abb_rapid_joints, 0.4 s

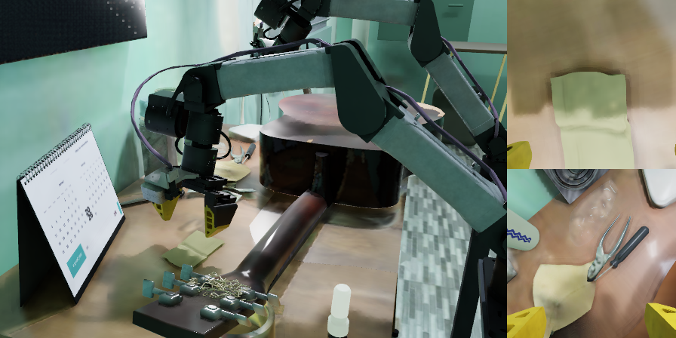R joints 9 130 136 -62 13 40, 557 -178 212, 56 -14 -81, -51 -84 -20, 60. L joints 1 144 133 -74 -15 -77, 507 283 61, 9 27 -96, 98 -20 3, 92. Camera 136 891 433, 36 -86 -36, -92 -38 1
T_ROB_R: MoveAbsJ [9.2,130.5,136.0,-62.3,13.3,40.2], vmax, fine, tool0;
T_ROB_R: g_MoveTo 60.4;
T_ROB_L: MoveAbsJ [1.3,144.0,133.2,-73.8,-15.4,-76.8], vmax, fine, tool0;
T_ROB_L: g_MoveTo 92.4;

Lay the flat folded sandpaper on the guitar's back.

T_ROB_R: MoveAbsJ [9.4,131.3,137.3,-61.7,15.0,42.1], vmax, fine, tool0;
T_ROB_R: g_MoveTo 60.0;
T_ROB_L: MoveAbsJ [0.9,145.2,132.0,-74.3,-15.7,-79.0], vmax, fine, tool0;
T_ROB_L: g_MoveTo 93.6;
